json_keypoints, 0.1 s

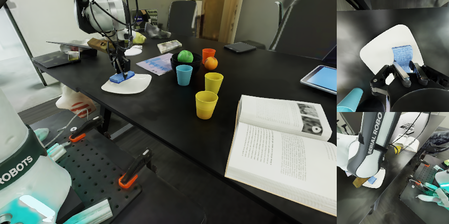R 488 380 44, 3 1 -100, 1 100 1, 47. Camera 53 -309 395, 60 54 -59, 66 -75 0
{"arm": {"points": [484.6, 379.3, 163.8, 487.7, 346.6, 43.5, 488.2, 413.9, 44.1]}}

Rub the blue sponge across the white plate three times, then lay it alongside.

{"arm": {"points": [488.2, 383.4, 156.0, 488.0, 369.4, 36.1, 488.5, 396.9, 36.0]}}
